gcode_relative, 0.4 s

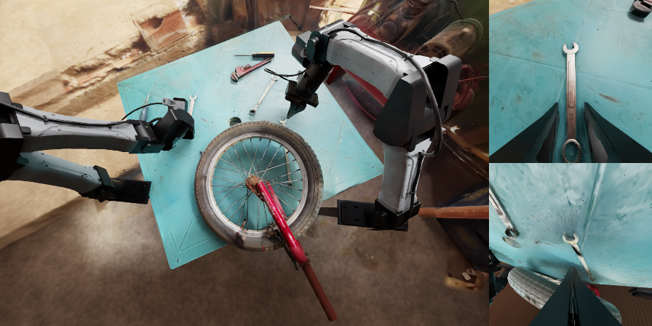R 307 -142 63, -39 31 -87, -22 -95 -24, 0. L 276 230 16, 69 1 -72, 0 -100 -2, 37. Camera -11 -45 632, 23 7 -97, 10 -99 -5

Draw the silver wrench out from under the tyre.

T2 G91 G1 X-6.3 Y-18.2 Z49.7 A0.9 B2.5 C-2.6 S37.6
